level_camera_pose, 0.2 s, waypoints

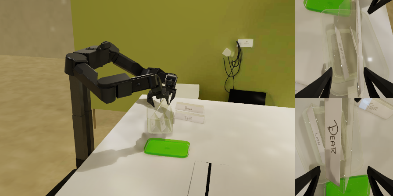R 80 638 1639, 28 94 20, 95 -25 -18, 83. L 115 670 1774, -26 70 -67, -97 -20 17, 56. Camera 807, 0 34 94, 100 0 0
R520660660528594520595475482083 L529667694474570433403480517056

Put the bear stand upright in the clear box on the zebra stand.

R520659660528594521595475482084 L529667693474570433403481517015
